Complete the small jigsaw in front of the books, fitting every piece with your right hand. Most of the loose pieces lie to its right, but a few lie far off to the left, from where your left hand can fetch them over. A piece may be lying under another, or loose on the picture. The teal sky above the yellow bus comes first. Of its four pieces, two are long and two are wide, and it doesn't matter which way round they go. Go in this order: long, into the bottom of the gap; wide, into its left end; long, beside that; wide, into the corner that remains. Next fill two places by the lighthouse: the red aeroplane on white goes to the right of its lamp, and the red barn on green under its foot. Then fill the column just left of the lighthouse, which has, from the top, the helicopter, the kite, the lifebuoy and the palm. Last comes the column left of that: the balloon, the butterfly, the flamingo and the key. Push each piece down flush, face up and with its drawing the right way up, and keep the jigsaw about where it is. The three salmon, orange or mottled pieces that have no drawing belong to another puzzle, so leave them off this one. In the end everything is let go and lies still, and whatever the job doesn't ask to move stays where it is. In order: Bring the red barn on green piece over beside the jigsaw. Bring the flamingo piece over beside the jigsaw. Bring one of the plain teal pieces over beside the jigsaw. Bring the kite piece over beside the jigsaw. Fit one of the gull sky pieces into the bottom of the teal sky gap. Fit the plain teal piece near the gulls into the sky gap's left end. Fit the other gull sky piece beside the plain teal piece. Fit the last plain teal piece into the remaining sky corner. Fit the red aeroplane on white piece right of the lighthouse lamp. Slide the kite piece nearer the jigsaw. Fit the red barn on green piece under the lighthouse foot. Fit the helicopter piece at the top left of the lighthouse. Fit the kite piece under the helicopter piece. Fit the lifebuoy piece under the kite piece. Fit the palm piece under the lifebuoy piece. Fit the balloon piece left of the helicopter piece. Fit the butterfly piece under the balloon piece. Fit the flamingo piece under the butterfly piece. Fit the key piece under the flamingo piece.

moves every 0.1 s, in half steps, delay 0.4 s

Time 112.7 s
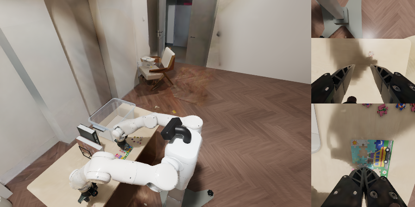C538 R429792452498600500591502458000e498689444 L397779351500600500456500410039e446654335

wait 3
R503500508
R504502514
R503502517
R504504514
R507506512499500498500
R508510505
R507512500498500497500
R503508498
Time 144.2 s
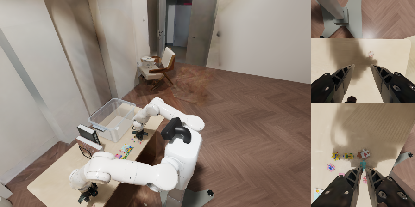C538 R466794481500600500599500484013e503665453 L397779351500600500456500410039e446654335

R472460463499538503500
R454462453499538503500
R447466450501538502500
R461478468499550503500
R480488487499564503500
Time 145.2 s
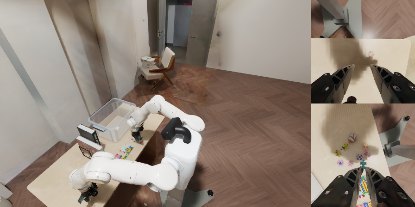C538 R459784470501600500567500425013e504658451 L397779351500600500456500410039e446654335

R442496468501538502500
R445496469499522503500
R445504473499520503500
R436512477501528502500
R439512475499522503500
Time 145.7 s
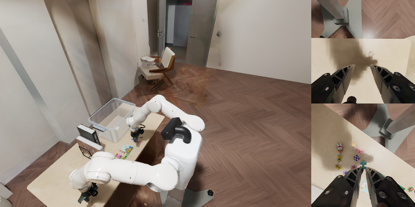C538 R456784469501600500507500400013e505660454 L397779351500600500456500410039e446654335

R446516482499522503500
R449516487501524502500
R455516486501520502500
R466512491501514502500
R472510497501514502500
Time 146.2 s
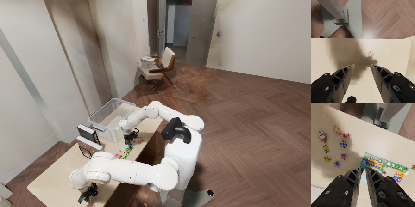C538 R443786463501600500484500401013e500670449 L397779351500600500456500410039e446654335

R476510499500516504500
R480508498500516504500
R482506497499514503500
R481504496499512503500
R482504495499510503500
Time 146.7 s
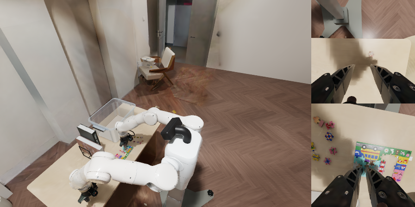C538 R435790460500600500468500405013e498681445 L397779351500600500456500410039e446654335

R488504496
R491506496
R493504497
R494500499
R494496499
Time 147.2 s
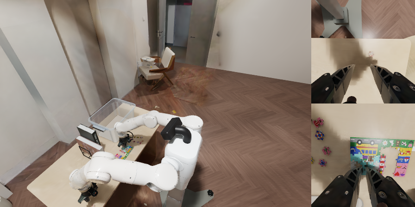C538 R432793460499600500457500410013e498687444 L397779351500600500456500410039e446654335

R494496499
R494496499
R494496499
R496496500
R496496500
R496496500
R497496499
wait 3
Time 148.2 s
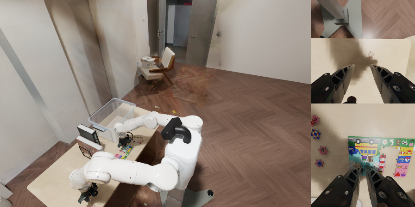C538 R431794460499600500457499410013e498689444 L397779351500600500456500410039e446654335

hold
R502502499
hold
hold
hold
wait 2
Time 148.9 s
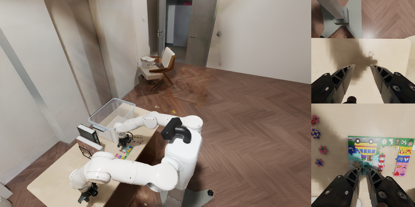C538 R431793460498600500457499410013e498689444 L397779351500600500456500410039e446654335

hold
hold
R500502500
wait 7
R500500500502500499514
R500500500502500499505
hold
hold
hold
hold
hold
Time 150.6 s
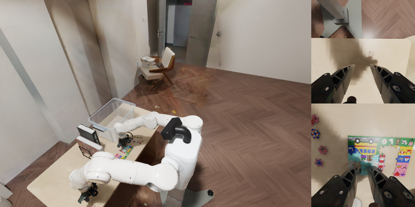C538 R431793460499600501457500410020e498689443 L397779351500600500456500410039e446654335

R498498501
R498494501
R498496501500500500481
R498496501501500502481
R498498501501500502494
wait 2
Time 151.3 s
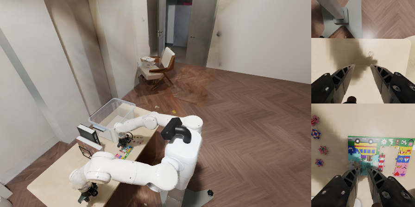C538 R431793460499600501457500410012e498689443 L397779351500600500456500410039e446654335

hold
R501502502
R503506501499500498500
R503506501
R502506499
hold
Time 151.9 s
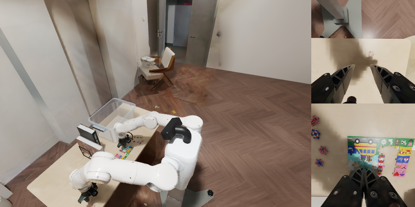C538 R431793460498600501457500410000e498688443 L397779351500600500456500410039e446654335

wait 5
R500494500
R497486499499500503500
R493490504
R488494510502500503500
R491498508
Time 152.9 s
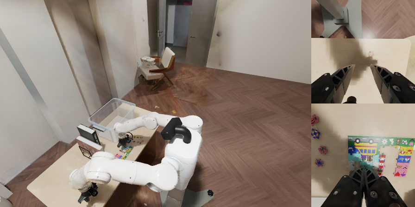C538 R431794460499600501457500410000e498690443 L397779351500600500456500410039e446654335

R496498505
R498498504
R498496504
R498496504
R498496504
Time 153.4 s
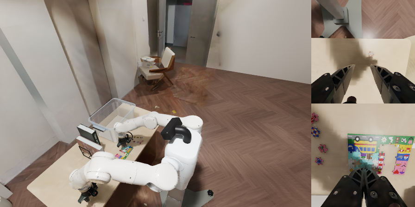C538 R430793460498600501457499410000e498689444 L397779351500600500456500410039e446654335

R498496504
R498496504
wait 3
R507502503
R514502503499500498500
R517502504498500497500
R514502503498500497500
R514502503
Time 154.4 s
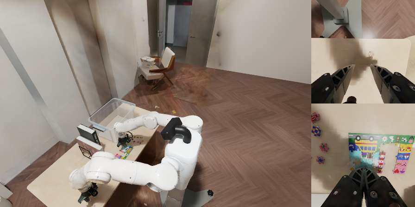C538 R430793461497600501457500410000e498688444 L397779351500600500456500410039e446654335

R507502500
R503504501
R500506500
R500506500e503516505
R501504497
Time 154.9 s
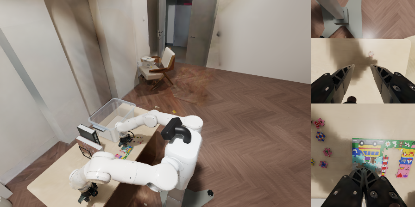C538 R433793461499600500457500410000e498686445 L397779351500600500456500410039e446654335

R500502493
R501502494
hold
hold
hold
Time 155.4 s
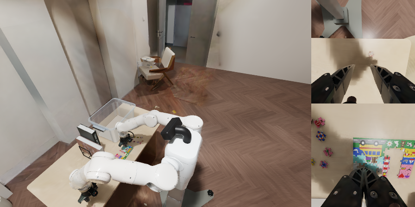C538 R433794462499600500457500410000e499687446 L397779351500600500456500410039e446654335

hold
hold
R499500498
R498500497
R497500495
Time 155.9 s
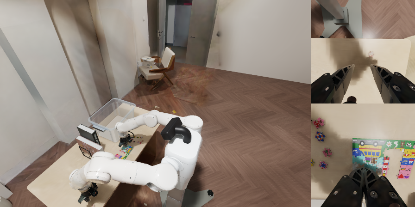C538 R433794461499600500457500410000e499687446 L397779351500600500456500410039e446654335

R498500494
hold
hold
hold
hold
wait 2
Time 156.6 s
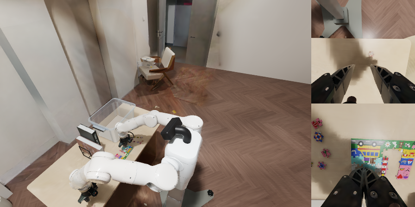C538 R433794461499600500457500410000e498687446 L397779351500600500456500410039e446654335

hold
R500494500
R500488500
R494492502
R488498503
R486502500502500503500
R486504497
R492502498
R496502500
Re503498508
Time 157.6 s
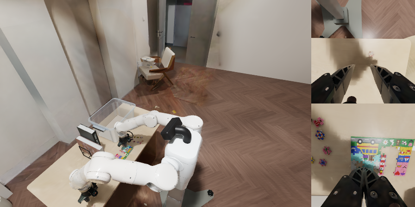C538 R431792461498600500457500410000e498687445 L397779351500600500456500410039e446654335

Re503494508
Re502492506
Re500492504
Re500492504
Re500492504
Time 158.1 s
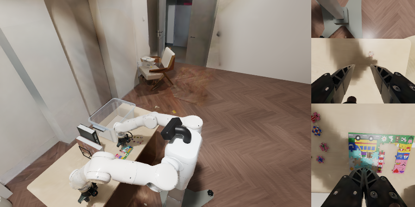C538 R429792460498600501458500409000e498689444 L397779351500600500456500410039e446654335

Re500490504
Re500490504
Re500490504
R506502498e500492504
R510502496499500498500e500492504
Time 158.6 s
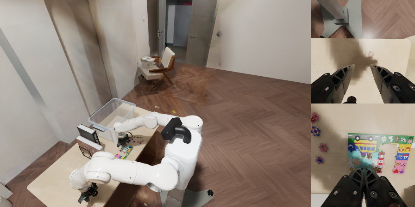C538 R430793460498600501457500410000e498689445 L397779351500600500456500410039e446654335

R507504496
R503506498
R503506498
R502504499
Re502510499
hold
